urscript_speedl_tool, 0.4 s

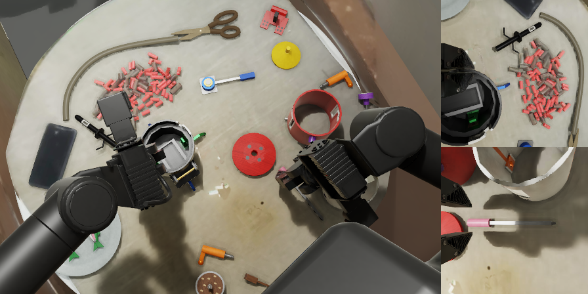R 143 953 158, -14 98 17, -78 0 -63, 37. L -155 897 181, -13 94 31, 93 1 36, 6. Camera 1005, 0 98 22, 100 0 0

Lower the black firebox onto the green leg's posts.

speedl(in_tool([0.000, 0.000, 0.000, 0.00, 0.00, 0.00]), a=5) # right
rq_move(165) # right
speedl(in_tool([-0.004, -0.001, 0.010, 0.00, 0.00, 0.00]), a=5) # left
rq_move(255) # left
